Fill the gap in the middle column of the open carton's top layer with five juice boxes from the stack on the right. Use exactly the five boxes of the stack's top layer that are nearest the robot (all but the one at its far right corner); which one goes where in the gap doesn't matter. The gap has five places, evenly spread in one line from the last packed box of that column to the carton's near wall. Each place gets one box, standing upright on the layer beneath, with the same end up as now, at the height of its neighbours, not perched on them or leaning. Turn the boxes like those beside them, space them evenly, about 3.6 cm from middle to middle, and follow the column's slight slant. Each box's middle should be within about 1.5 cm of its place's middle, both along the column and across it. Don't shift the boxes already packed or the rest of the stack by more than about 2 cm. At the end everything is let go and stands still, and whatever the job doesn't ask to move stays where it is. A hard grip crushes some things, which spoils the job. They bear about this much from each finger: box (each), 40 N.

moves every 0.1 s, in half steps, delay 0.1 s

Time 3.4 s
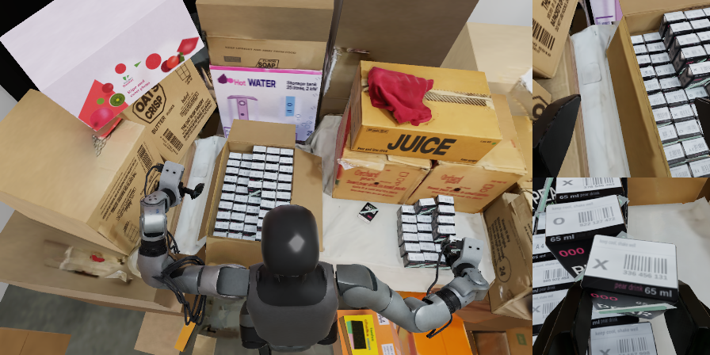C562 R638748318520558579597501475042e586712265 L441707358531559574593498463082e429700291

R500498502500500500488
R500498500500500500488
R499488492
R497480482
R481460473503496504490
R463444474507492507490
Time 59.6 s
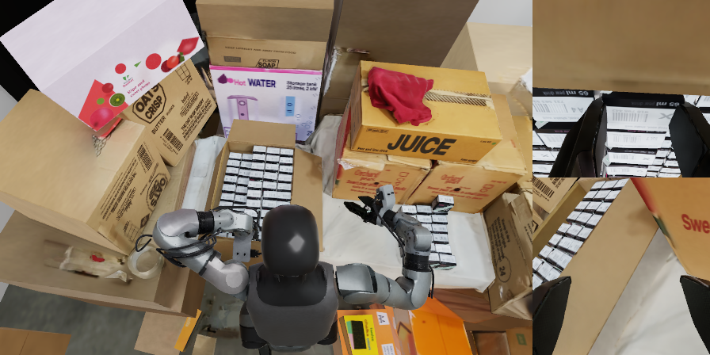C562 R561728348434538565573553543075e587717279 L480748329501599516401499512039e440680311

L498504500500500498511
L498500498500500498507
hold
L500490498
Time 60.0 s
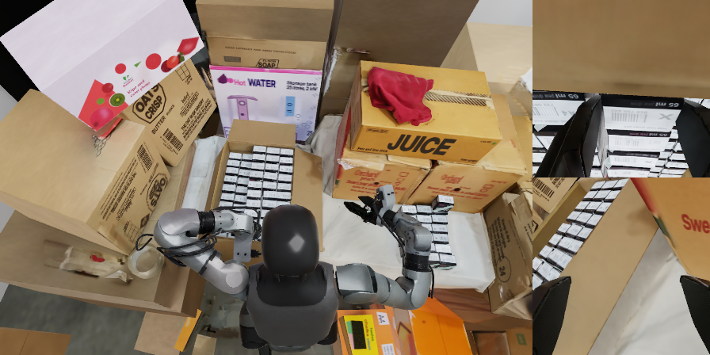C562 R561728348434538565573553543075e587717279 L480749329501599516401499512049e440680311

L500480498
L498458500
L498444498
L490424502498500500517e483492464
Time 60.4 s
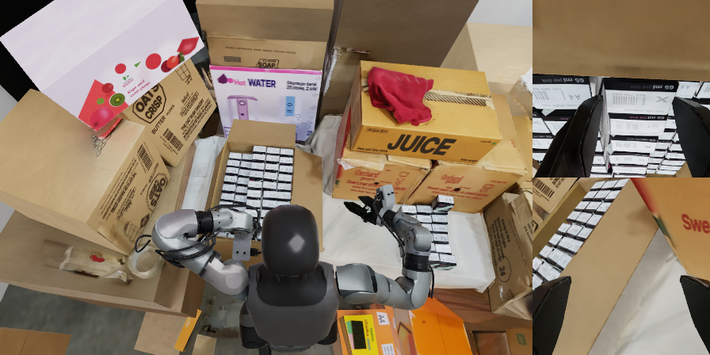C562 R561728348434538565573553543075e587717279 L480744330502598518401500513049e439678309

L483410505496500501517e483494464
L463414521498500498510
L447424534
L438452538
